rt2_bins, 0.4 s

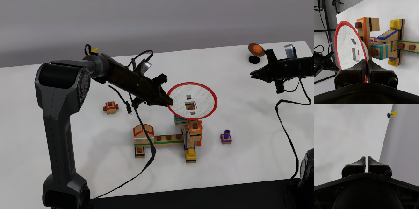R 418 -271 168, 51 64 -58, 53 29 80, 4. L 297 34 203, -7 -78 -62, 6 62 -78, 3. Camera -489 151 1047, 68 -7 -73, -11 -99 0

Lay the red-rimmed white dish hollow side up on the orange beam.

0 128 128 128 128 128 128 248 127 129 125 128 128 128 255
